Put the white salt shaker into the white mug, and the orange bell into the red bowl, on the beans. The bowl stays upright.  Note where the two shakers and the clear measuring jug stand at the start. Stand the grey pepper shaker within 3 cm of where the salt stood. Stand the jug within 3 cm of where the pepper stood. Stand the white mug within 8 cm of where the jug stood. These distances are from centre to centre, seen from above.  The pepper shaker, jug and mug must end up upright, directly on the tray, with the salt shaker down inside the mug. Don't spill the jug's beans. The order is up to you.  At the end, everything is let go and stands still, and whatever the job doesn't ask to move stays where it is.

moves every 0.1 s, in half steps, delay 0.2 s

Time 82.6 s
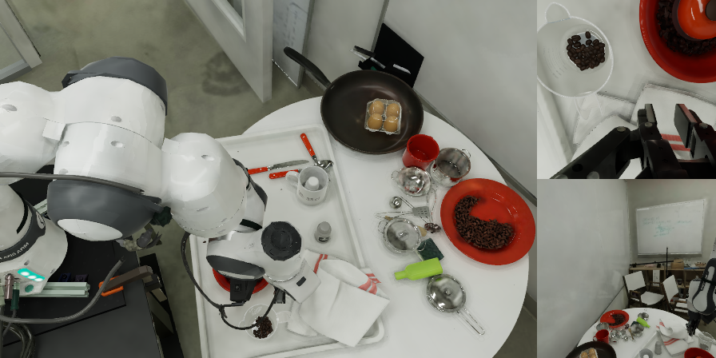C563 R505780330501600507499493600024e452618323

R574500659494480502500
R575508661494480502500
R575514661494480502500
R577520650492484503500
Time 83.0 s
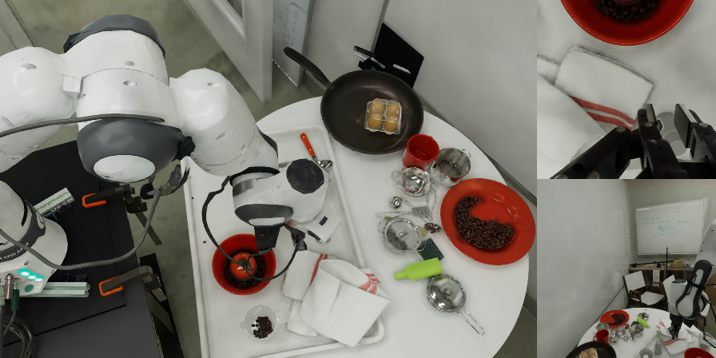C563 R516777357501600505486495599024e453620341

R575524638492486503500
R562530601493492500500
R550536567493494500500
R534532525493498500500
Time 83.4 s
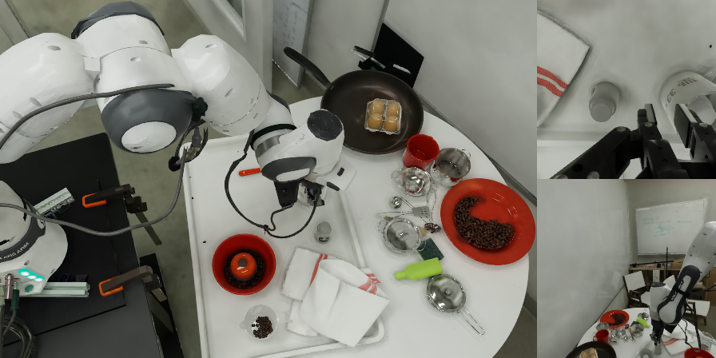C563 R525777383500600504477496597024e452627354

R523526498494500502500
R515516484494502502500
R510508480494502502500
R507504482
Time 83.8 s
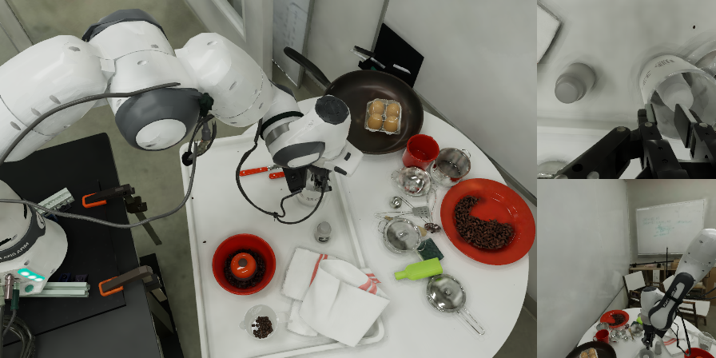C563 R529781391500600503474497597024e453634359

R504502485
R502502486
R501504484
R501504484
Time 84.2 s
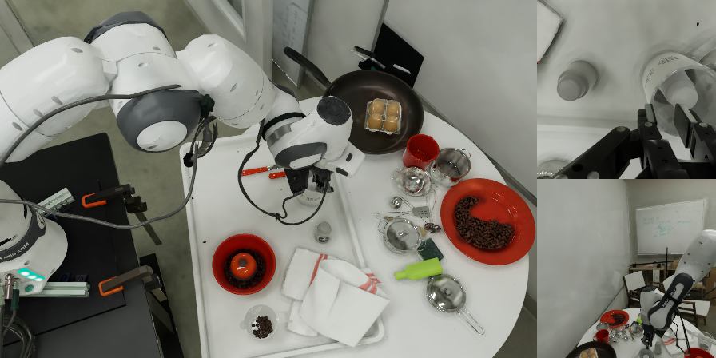C563 R530781391500600503474497597024e453635359

R501504484
R501504484
R501504484
R500504487
R501502492
R501502494
hold
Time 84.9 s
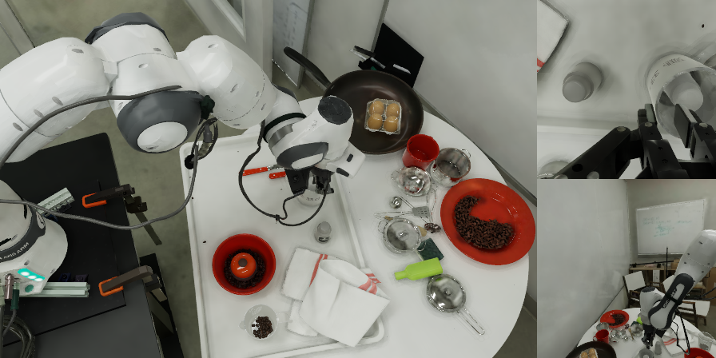C563 R530781389500600501475499597024e453635359

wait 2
R504512502
R506526505
R505538506
R502544506
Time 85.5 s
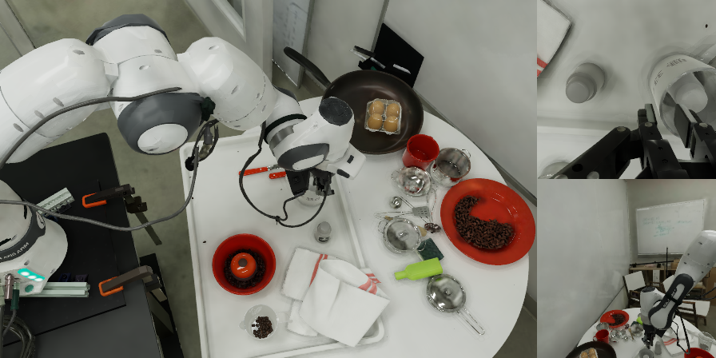C563 R530782388499600500475499597024e453636358

R502542506
R502536506
R503526508
R503516508
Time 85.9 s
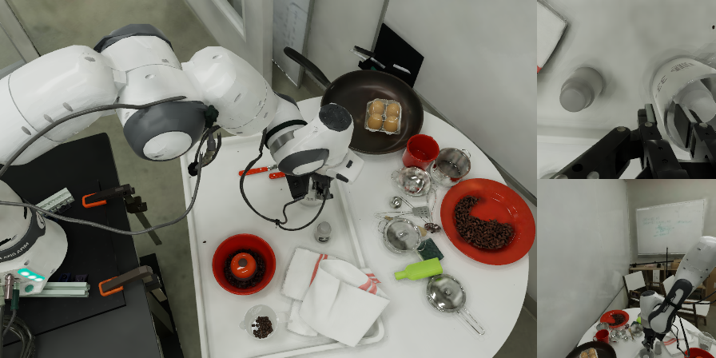C563 R530788388498600500475500597024e454641358

R503510508
R503504508
R503502508
R503502508
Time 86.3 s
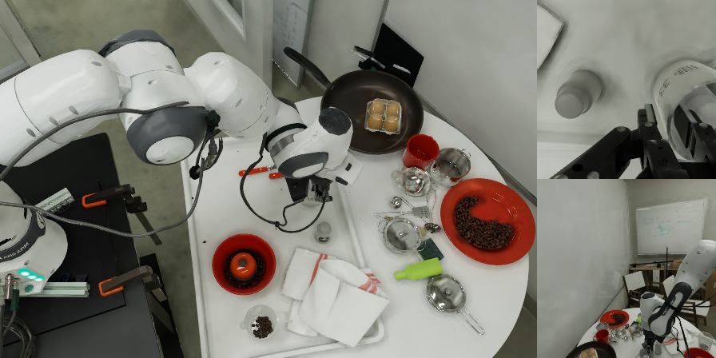C563 R530790388498600500475500597024e454644358

R502502506503500498476
R502502506503500498476
R500500507503500498479
R502500506503500498490
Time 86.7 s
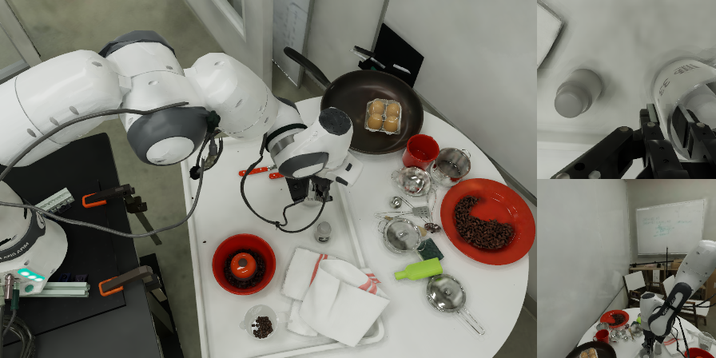C563 R530791388498600500475499597016e454644358

R501502504503500498493
R501502504503500498493
R501502504503500498493
R501502504
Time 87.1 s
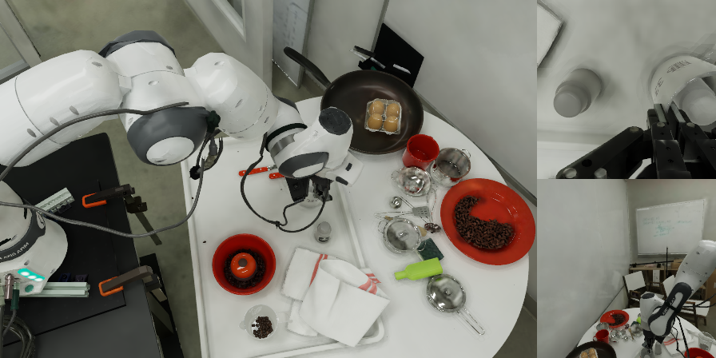C563 R530790388498600500475499597008e454644358

R501502504
R501502504
R501502504
R501502504
R500502503
R498502504
hold
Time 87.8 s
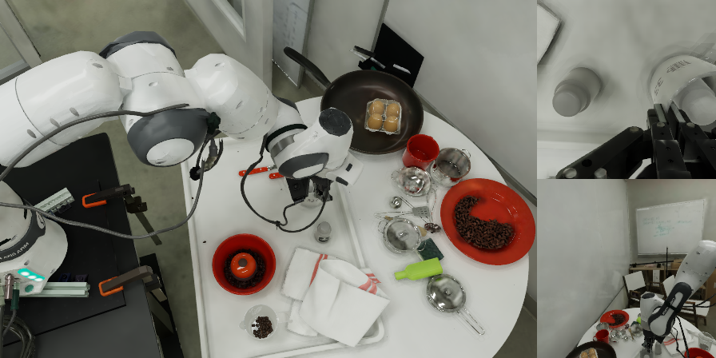C563 R531790389499600501476499597008e455644358

hold
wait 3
R496502501
R496502501
R494502499
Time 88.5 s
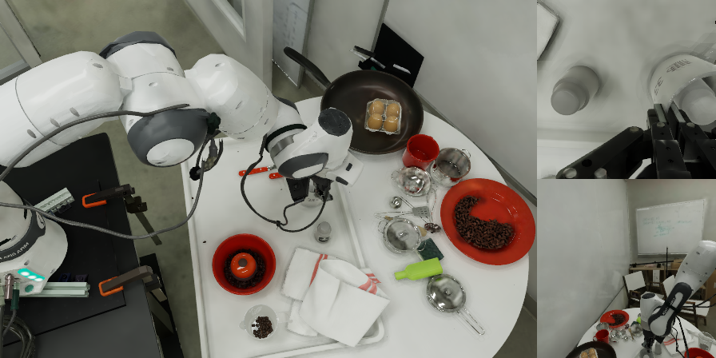C563 R531790389500600502476498597008e455644358

R488468497
R481436494498502501493
R448408484498504501493
R417380472500508503493
R369380455498512504493
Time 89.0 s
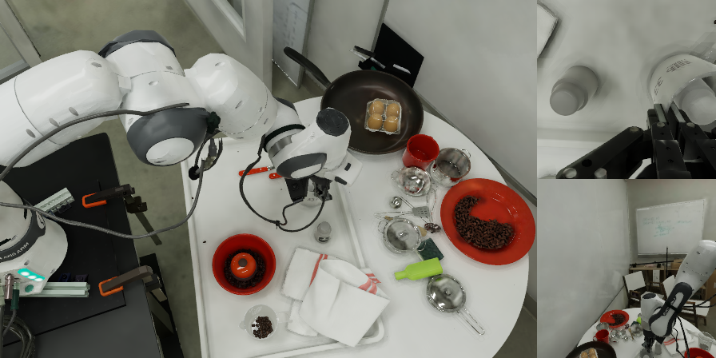C563 R530790389501600502475498597008e454641358

R330392442496518505493
R299420430496520505493
R285442426496522505493
R295470428498522504493
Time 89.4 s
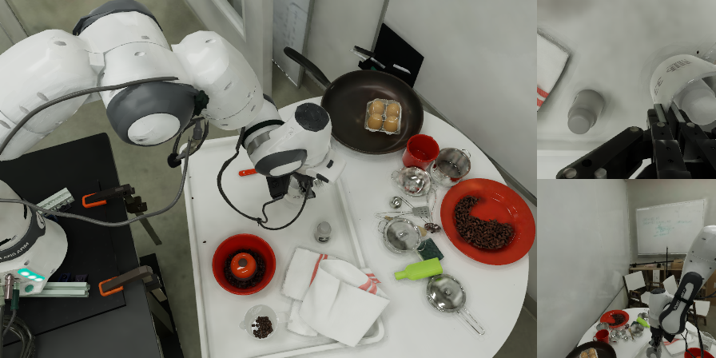C563 R517780386501600503479498598008e451627357

R313488432497522502493
R362516445497518502493
R406538458497514502493
R455536473497510500493
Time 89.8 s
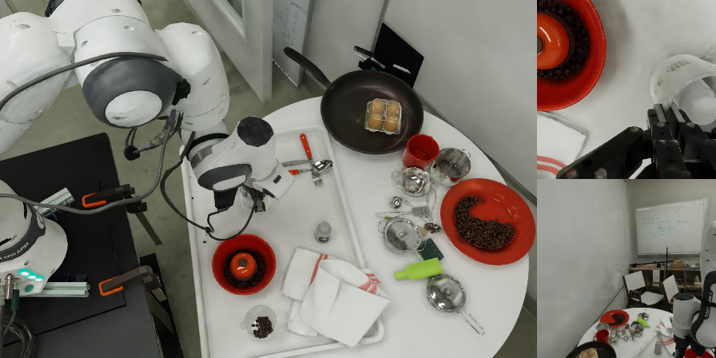C563 R488782377500600503487497599008e448618357

R488534484497510500493
R503526490497508500493
R511520494497508500493
R518510497498506497493
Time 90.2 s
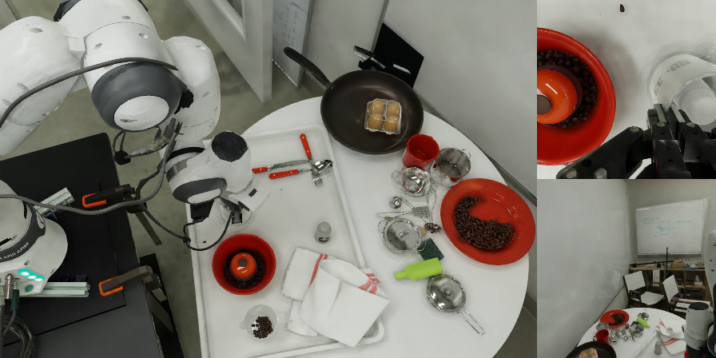C563 R477788373499600503489497599008e449621358

R519502498498506497493
R518498497497506500493
R516496495497506500493
R516496495497506500493
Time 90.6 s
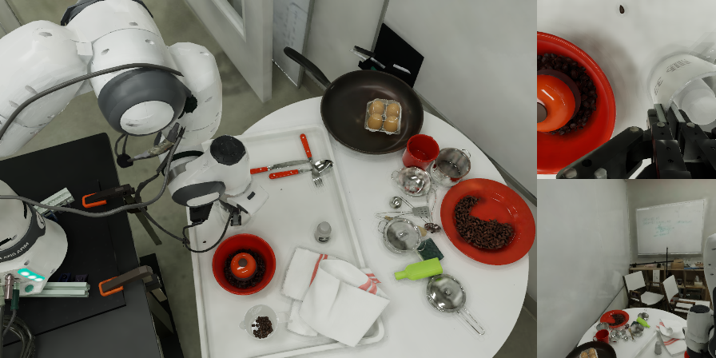C563 R476791373499600503490497599008e450624358

R516496495497506500493
R515496496497506500493
R515496496497506500493
R512496496
R509496496
R509496496
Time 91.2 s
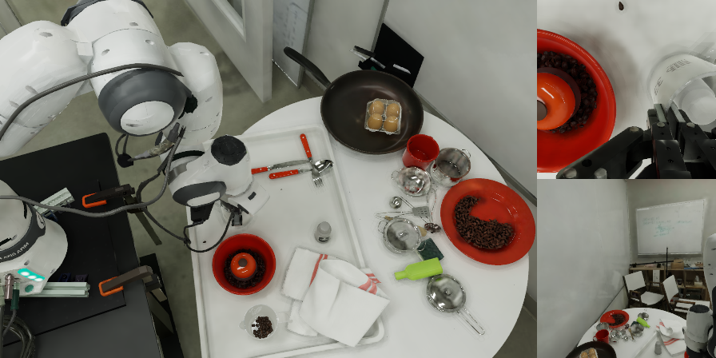C563 R477791373500600503491497600008e450624358

R508496497
R505498496
R502498496
R501498494
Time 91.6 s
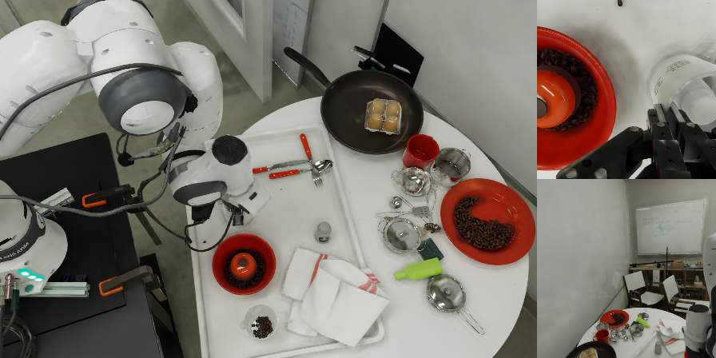C563 R478790373501600503492497600008e450624359

R501498494
R501498494
R501496494
R501496494
R501496494
R501496494
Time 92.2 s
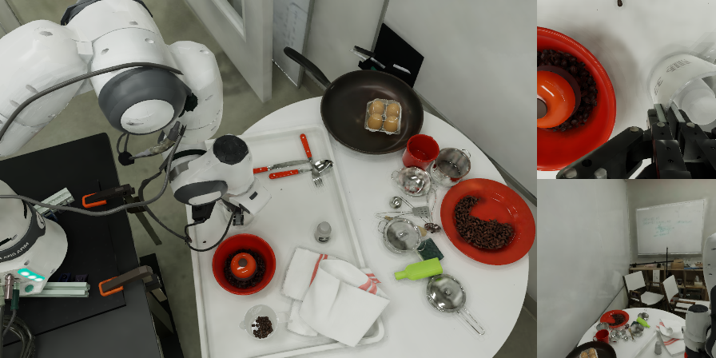C563 R478791373500600502493498600008e450624359

R501496494
R501496494
R499496496
R498496497
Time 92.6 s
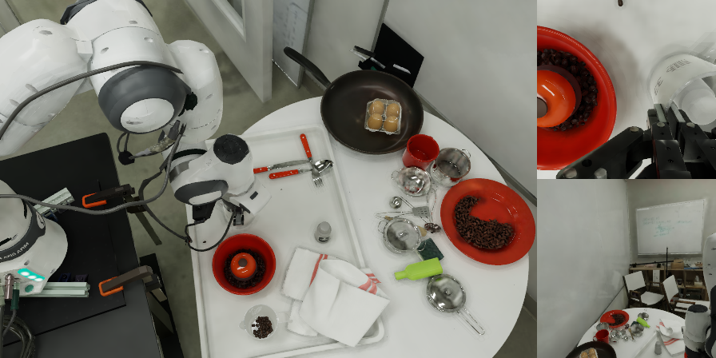C563 R479791373500600502492498600008e450624359

R497496500
R497496500
hold
R498496501500500500514
R498496501500500500514
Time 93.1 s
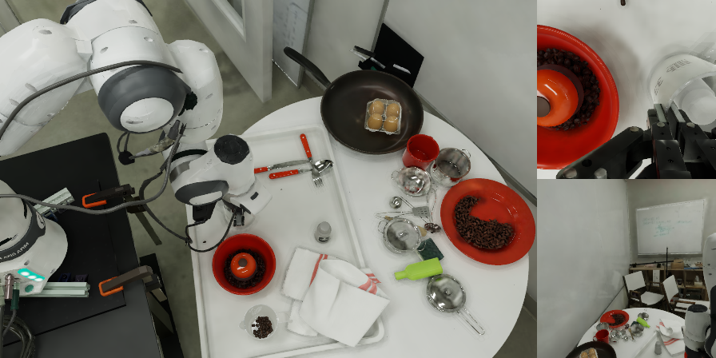C563 R479791373500600502492498600008e450624359

R498498501500500500513
R496498501
R496500501
R494500502
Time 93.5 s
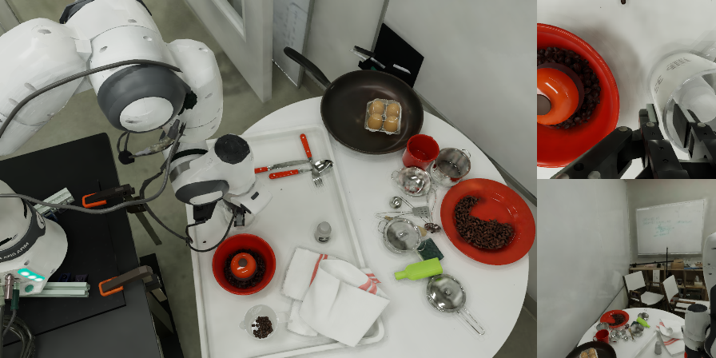C563 R479790373500600501493499600021e449623359

R494500502
R494500502
R494500502
R494500502
R496500501
R492480499
R489460496
R488430497
R486406495
R486378495
R486360495
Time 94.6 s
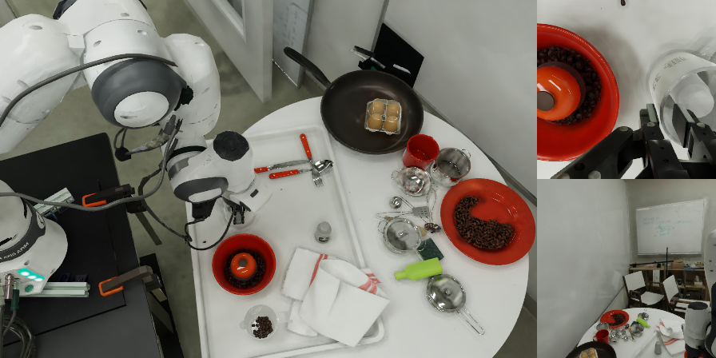C563 R479786373500600501492499600021e448619359

R486358495
R486362495
R489396496
R493430498
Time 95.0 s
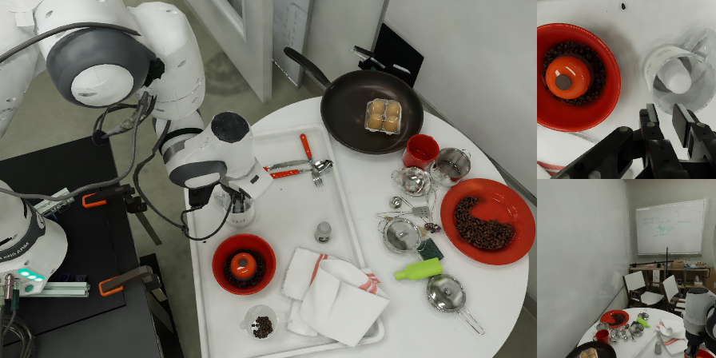C563 R479769373500600502493498600021e440604356

R493464498
R495486496
R495498496
hold
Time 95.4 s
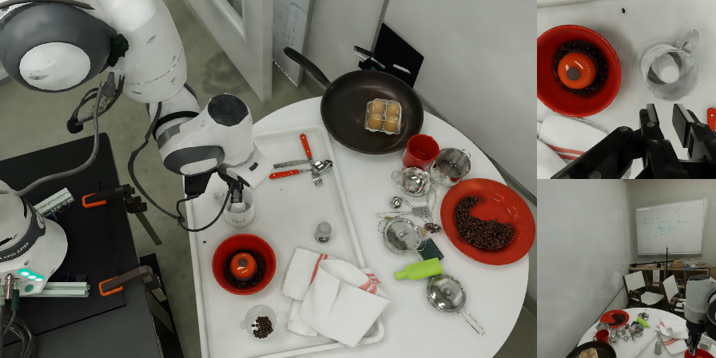C563 R479758373500600502492498600021e433595354

hold
hold
hold
hold
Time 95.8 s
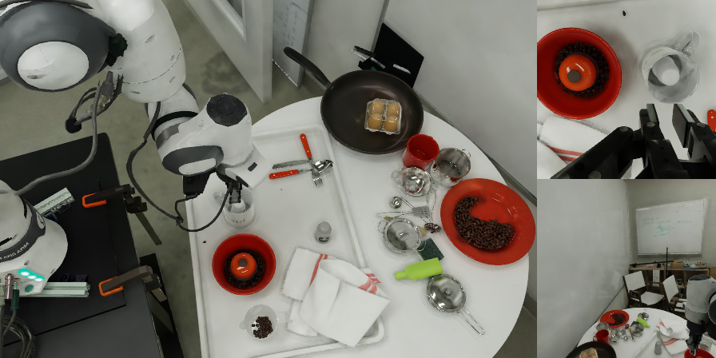C563 R478758373499600501492499600021e433594353

hold
hold
hold
hold
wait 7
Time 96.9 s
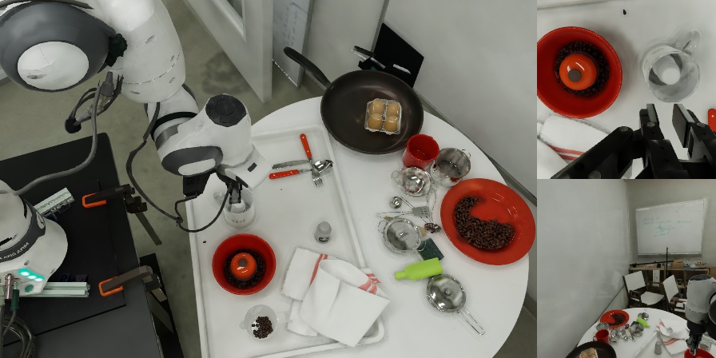C563 R478758373500600502492498600021e433594353

hold
hold
hold
hold
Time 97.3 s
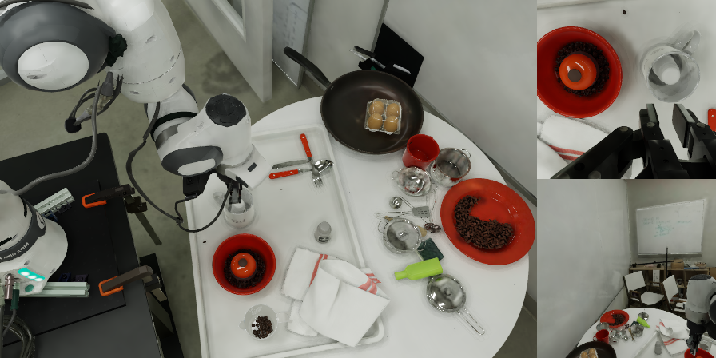C563 R478758373500600502492498600021e433594353

done
